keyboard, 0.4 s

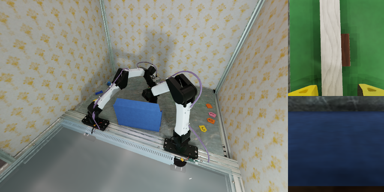R 58 688 574, -1 100 -6, 98 0 -20, 53. L 98 681 961, 43 87 23, 45 1 -89, 32. Camera 710, 0 64 77, 100 0 0

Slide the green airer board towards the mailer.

R> d1 f1 s1 l1 x5 L> r1
